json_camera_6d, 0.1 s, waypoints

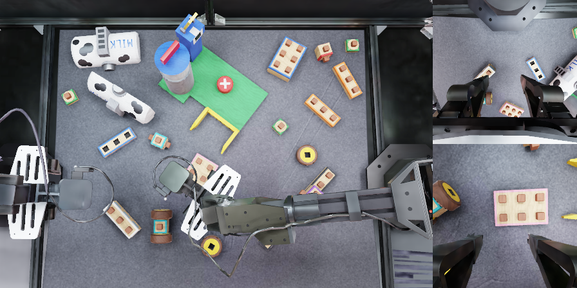R -31 113 742, -23 -2 97, 56 -82 12, 53. L -314 87 647, 1 12 99, 1 -99 12, 53. Camera 844, 0 -12 -99
{"right": {"position": [-0.031, 0.113, 0.742], "rotation": [-0.797, -0.570, -0.200, 0.558, -0.821, 0.117], "gripper": 0.053}, "left": {"position": [-0.314, 0.087, 0.647], "rotation": [-1.000, -0.007, 0.013, 0.008, -0.993, 0.117], "gripper": 0.053}}

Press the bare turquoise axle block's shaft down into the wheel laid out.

{"right": {"position": [-0.057, 0.068, 0.742], "rotation": [-0.753, -0.535, -0.384, 0.529, -0.839, 0.132], "gripper": 0.054}, "left": {"position": [-0.314, 0.087, 0.647], "rotation": [-1.000, -0.008, 0.010, 0.009, -0.993, 0.121], "gripper": 0.054}}
